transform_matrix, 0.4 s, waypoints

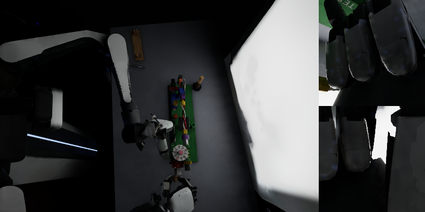R 416 -200 52, 9 86 -50, -99 10 1, 15, tips 34 92 68, 35 50 73, 22 72 5, 35 72 -11, 51 70 -24. L 404 -75 53, 63 -71 -31, 43 66 -62, 86, tips 29 -129 75, 34 -16 79, 19 -71 12, 34 -70 -2, 41 -78 -26. Camera 358 -130 866, 3 29 -96, 99 -11 0
right matrix: -0.057 -0.995 0.086 0.416 -0.492 0.103 0.864 -0.200 -0.869 0.007 -0.496 0.052; gripper: 0.015; thumb: 0.034 0.092 0.068; index: 0.035 0.050 0.073; middle: 0.022 0.072 0.005; ring: 0.035 0.072 -0.011; little: 0.051 0.070 -0.024
left matrix: -0.643 0.431 0.633 0.404 -0.257 0.657 -0.708 -0.075 -0.722 -0.618 -0.312 0.053; gripper: 0.086; thumb: 0.029 -0.129 0.075; index: 0.034 -0.016 0.079; middle: 0.019 -0.071 0.012; ring: 0.034 -0.070 -0.002; little: 0.041 -0.078 -0.026

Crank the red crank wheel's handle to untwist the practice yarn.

right matrix: -0.052 -0.995 0.082 0.404 -0.498 0.097 0.862 -0.198 -0.866 0.004 -0.501 0.056; gripper: 0.000
left matrix: -0.646 0.430 0.630 0.403 -0.259 0.654 -0.711 -0.075 -0.718 -0.623 -0.311 0.048; gripper: 0.090; thumb: 0.029 -0.128 0.076; index: 0.034 -0.017 0.079
